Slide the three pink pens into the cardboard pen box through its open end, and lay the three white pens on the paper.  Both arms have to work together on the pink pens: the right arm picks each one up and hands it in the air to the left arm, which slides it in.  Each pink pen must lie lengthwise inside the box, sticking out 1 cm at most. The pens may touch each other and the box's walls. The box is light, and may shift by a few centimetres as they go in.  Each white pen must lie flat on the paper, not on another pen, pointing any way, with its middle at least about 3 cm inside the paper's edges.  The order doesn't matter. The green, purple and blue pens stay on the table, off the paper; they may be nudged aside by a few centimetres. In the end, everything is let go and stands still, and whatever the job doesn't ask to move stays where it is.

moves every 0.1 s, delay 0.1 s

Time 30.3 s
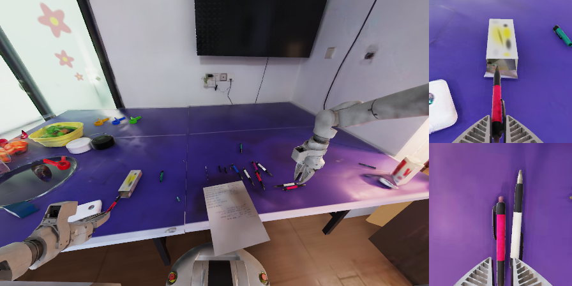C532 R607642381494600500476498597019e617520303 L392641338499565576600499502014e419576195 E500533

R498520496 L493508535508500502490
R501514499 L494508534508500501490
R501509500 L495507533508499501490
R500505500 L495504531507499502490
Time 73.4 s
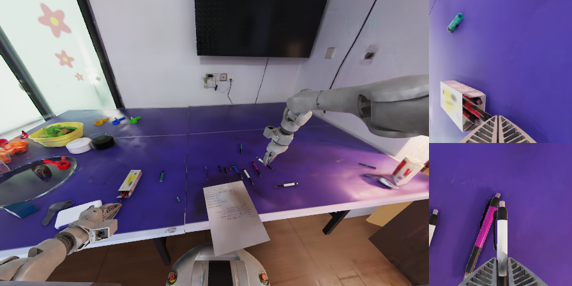C532 R575638411489597523588499548009e596531318 L394647353498553585502585447000e384545218 E500533

R475499477500496501492 L502502511
R475498477500496500492 L500501512
R475498476500496500492 L499501512
R474499476501496501492 L499501511
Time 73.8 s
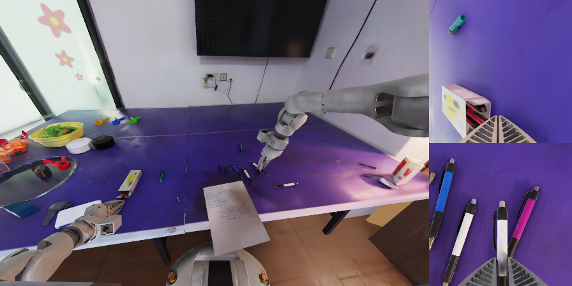C532 R565638402487597523585499553009e602529315 L396648357498553585502585447000e383547221 E500533

R474499476500496501492 L498500511
R474499477500496501492 L498501511
R473498478501496500492 L498501512
R474498477501496500492 L498500512
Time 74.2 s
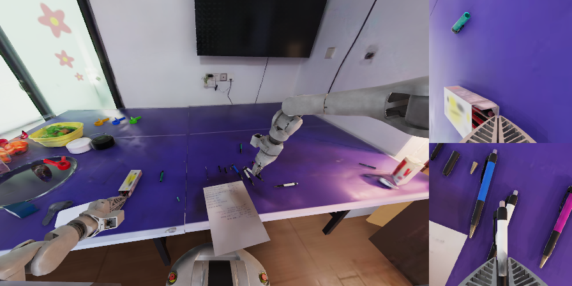C532 R555639391486597522582499558009e605529313 L395647362498553585502585447000e383548224 E500533

R473498478500495501492 L498499512
R473498478500495501492 L499500511
R472498478501496501492e501506498 L499500509
R472498478501496501492e501507499 L498500507
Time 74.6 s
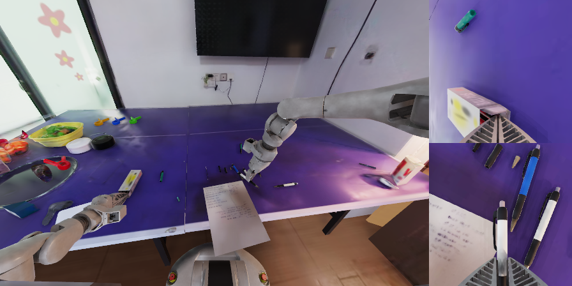C532 R544638382485596521577498563009e607529312 L395647366498553585502585447000e383549228 E500533

R475506474499496500492 L498501503
R475508476499497500492 L499502500
R479513483 L500503493
R484518487 L500503488
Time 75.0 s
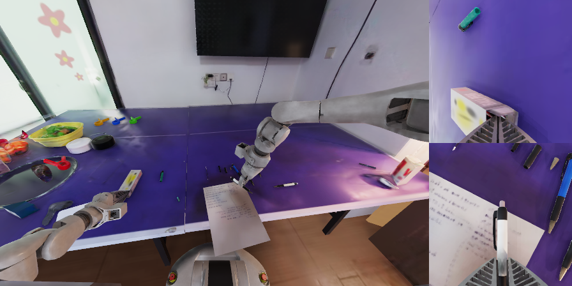C532 R535640374484596521575498567009e606531312 L395646368498553585501585447000e383550228 E500533

R492518492 L499503484
R496516495 L499502483
R499512498 L496502490
R499509499e500510498 L494501498
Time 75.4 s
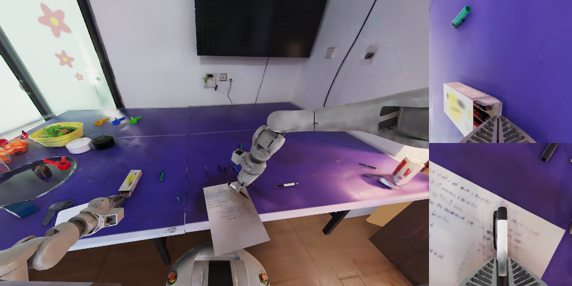C532 R532646371484596520574499567009e605534312 L394648362497554584502584446000e383548225 E500533

R499506500e500508498 L491499504
R500505498 L492499506
R501502499500500500516 L495497511
R500500500500500500516 L498496513
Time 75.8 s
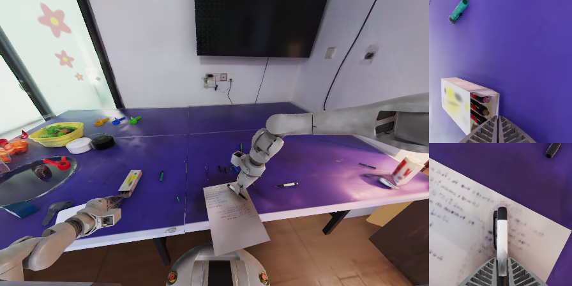C532 R531648371483596520574499567009e605537312 L391648363497554584502584446000e383548226 E500533

R500500500500500500514 L501497510
R500499500 L501499507
R500492500 L500501504
R500485500
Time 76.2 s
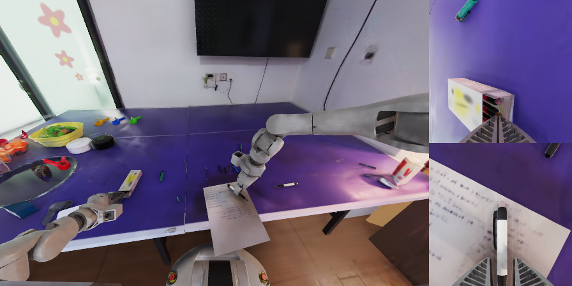C532 R532648371483597520574499567023e605536312 L391647367497553585502585447000e382549228 E500533

R504475505501503501500 L500499495
R510469509501506501500 L501499490
R519472515501512500505 L503496480
R525478520501515500505 L503493473
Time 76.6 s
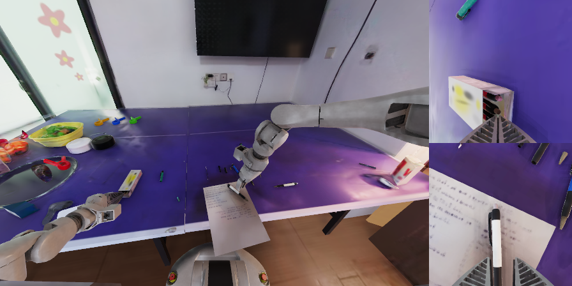C532 R534640372484597521578499562024e607533311 L390646366497553585502585447000e382548226 E500533

R528483524501517500500 L503491470
R526487522500516500500 L501490473
R518491515501511500500e504502497 L501493481
R515494513501509500500e504504496 L501494485499500500528
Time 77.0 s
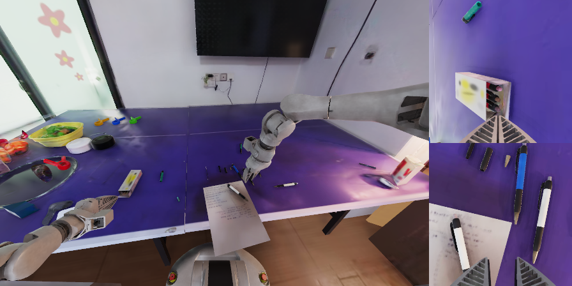C532 R544634380489596524589499545027e609530310 L389641357497553585502585447000e383543217 E500533

R514498509500509501500 L500491489500501501528
R513498509500508500500 L499491490500501501519
R510497508500507500500 L500493492
R508497507500506501500 L501495493
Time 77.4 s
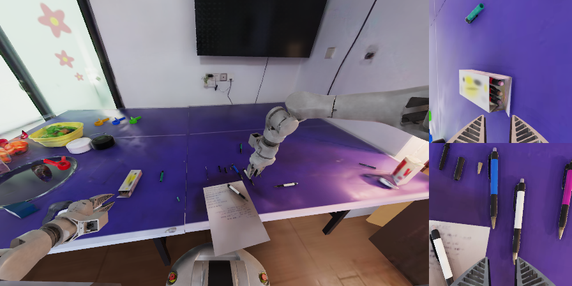C532 R550632383492596525594499535027e610531309 L389637353497553585502585447026e384540213 E500533

R505498504500504501500 L501497495
R505498504500503500500 L501497496
R505498504500503500500 L501496497
R505498505500504500500e501492500 L501496497
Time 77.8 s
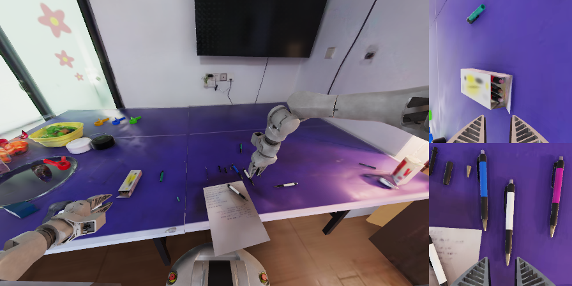C532 R552632385493596525595499530027e611530309 L388636352497553585502585447026e384539211 E500533

R505498504500504500500e501491500 L501496497
R503494508501503500500 L500496497
R502496505 L501497497
R500498502 L501499498
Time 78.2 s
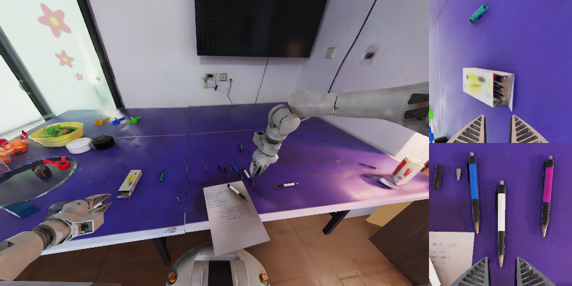C532 R554632386494597525596499526027e611529309 L388634351497553585502585447026e385538210 E500533

hold
hold
hold
hold
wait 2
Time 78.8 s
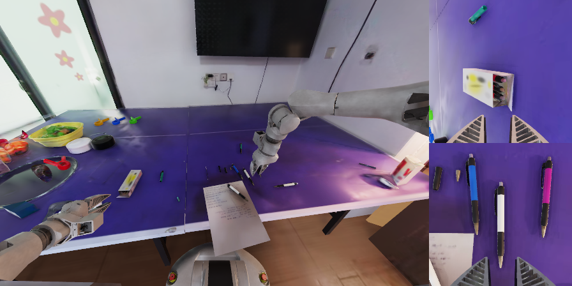C532 R554632386495597525597499526027e610529309 L388634350497553585501585447026e385538209 E500533

hold
R499503504
R498507508
R496515514
R493521518
R492523519
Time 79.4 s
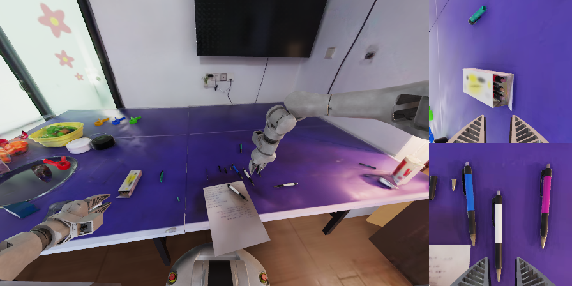C532 R554635391495596526597499525027e607530312 L388634350497553585501585447026e385538209 E500533

R491523519
R493524513
R494523506500499501500
R497519501
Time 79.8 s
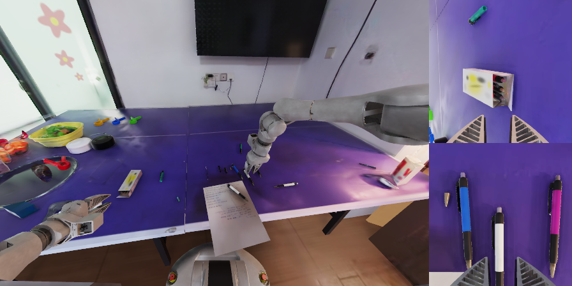C532 R551643399494596526597499525027e599535316 L388634350497553585501585447026e385538209 E500533

R499515499
R499511498
R500509498
R500507499
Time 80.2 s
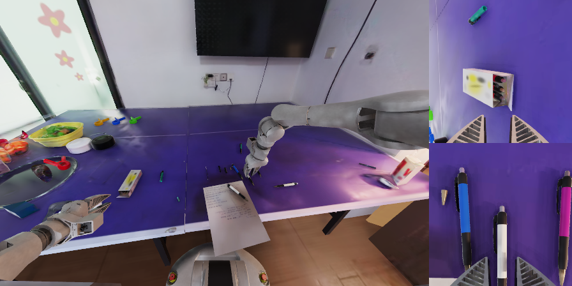C532 R551647399494596527597499525027e598537316 L388634350497553585501585447026e385538209 E500533

R500505499
R500504498500500500473
R501503498500500500473
R501503498499500499492
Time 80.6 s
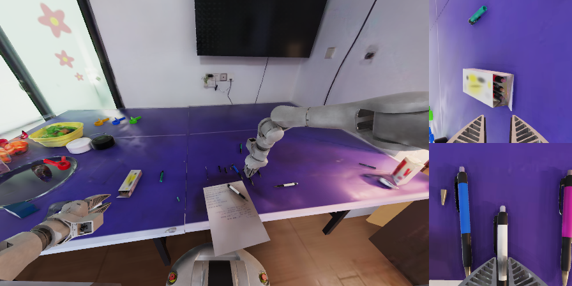C532 R550649399493596527597500525009e598538316 L388634350497553585501585447026e385538209 E500533

R502502498499500499493
R500502497500499500493
R500502497
R501502498
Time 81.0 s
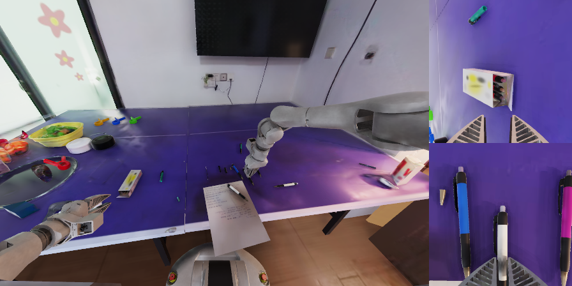C532 R551649399494596527597499526008e597538316 L388634350497553585501585447026e385538209 E500533

R501496498
R501491498
R500479498
R500470499
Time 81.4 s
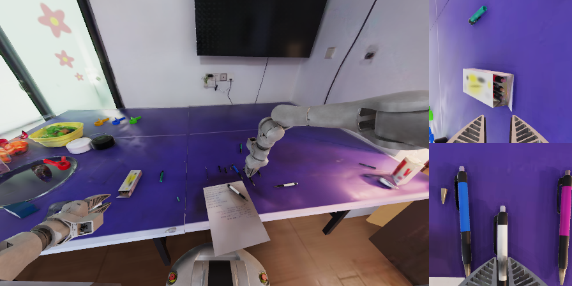C532 R551647399494596526597499526008e598537316 L388634350497553585501585447026e385538209 E500533

R500472501e503494500
R501480501e501498500
R502495497
R501500497
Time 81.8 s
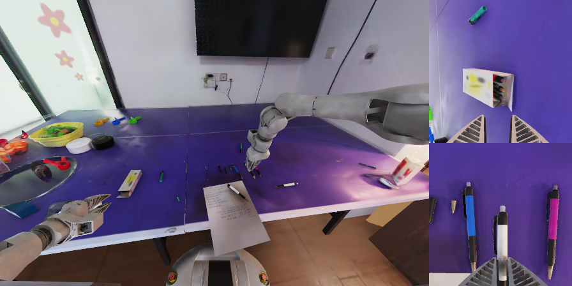C532 R551637400494596527597499526008e600534316 L388634350497553585501585447026e385538209 E500533

hold
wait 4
R496501494499498500493
R492501489499496500493
R485501480500492500493
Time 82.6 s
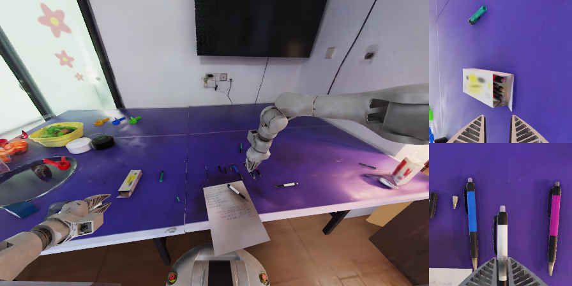C532 R550637398493596526596499527008e600534316 L388634350497553585501585447026e385538209 E500533

R481501474500489500493
R479501473501488500493
R478500473501488500493
R478500472500488500493
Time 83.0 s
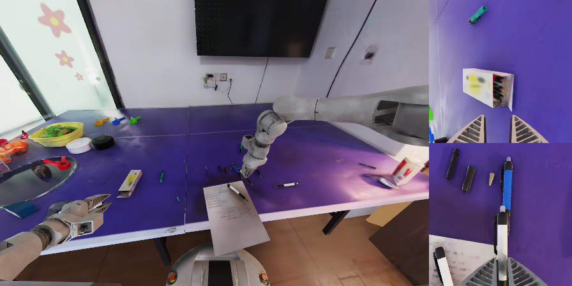C532 R542638387490596524591499542008e603534314 L388634350497553585501585447026e385538209 E500533

R478500472500488500493
R478501471500487500493e503507497
R478501471500487500493e501509497
R480507468500488499493
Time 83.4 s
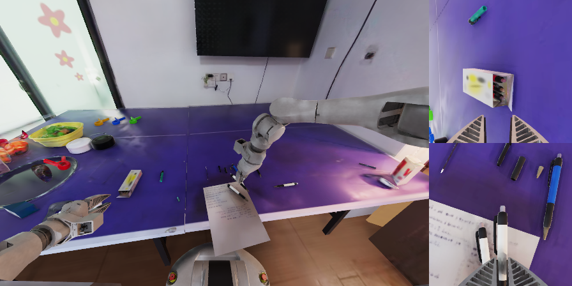C532 R533637378485596523584499555008e604534313 L388634350497553585501585447026e385538209 E500533

R480508469500489499493
R483513477500493500493
R487519483500497500493
R493521489
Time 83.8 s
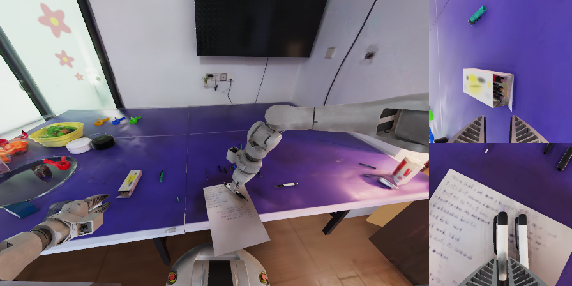C532 R525641366483596521575499566008e604537312 L388634350497553585501585447026e385538209 E500533

R496519495
R498514498
R499510498
R499507499
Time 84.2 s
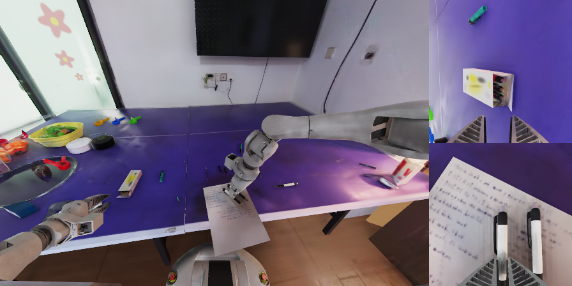C532 R524647364483596520575499567008e603541312 L388634350497553585501585447026e385538209 E500533

R499505499
R499503500500500500517
R500502500500500500517
R500502500500500500515
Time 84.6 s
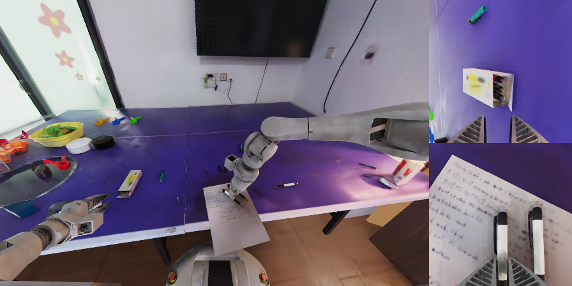C532 R524648364483596520575499567015e603541312 L388634350497553585501585447026e385538209 E500533

R500501499
R500495499
R500489500
R505480503500498500500
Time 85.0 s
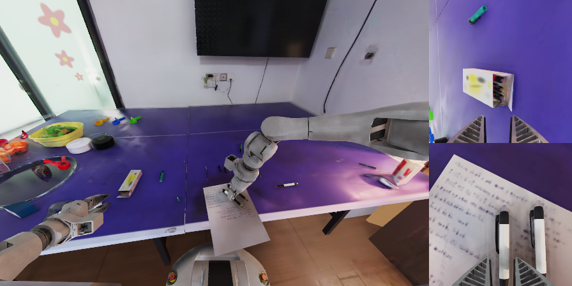C532 R523647364483597520575500566023e603541312 L388634350497553585501585447026e385538209 E500533

R510474504500496500500e506491499
R520477507500493499500e508490497
R529485507499490498500
R534487509499489498500
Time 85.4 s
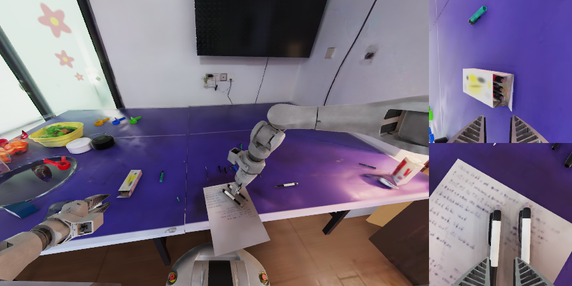C532 R528639365482597518569500572023e606537311 L388634350497553585501585447026e385538209 E500533

R535488511499489498500
R535491509498489497500
R535491509498489497500e510478495
R534491509499489498500e512475494
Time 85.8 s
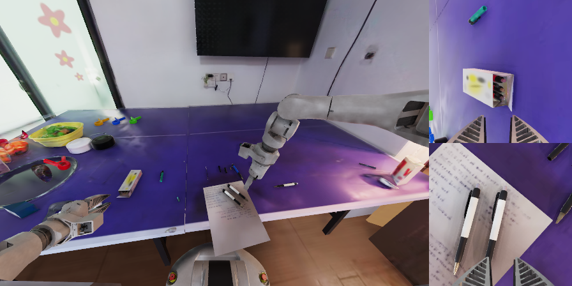C532 R542636368483598512556500583023e610533309 L388634350497553585501585447026e385538209 E500533

R531485516501489499500
R531488514500489499500
R532491513500489498500
R532491514500488498500
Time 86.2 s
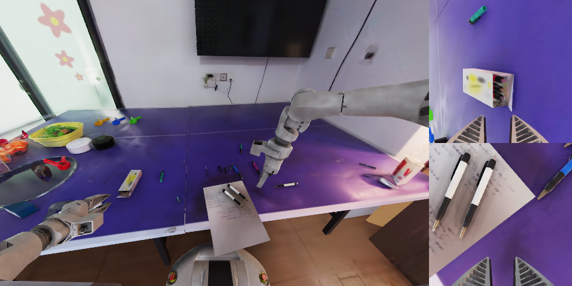C532 R556633371484599507541500591023e614525306 L388634350497553585501585447026e385538209 E500533

R532491513500488498500
R532492513501488498500
R532493513501488498500
R533495512500488499500
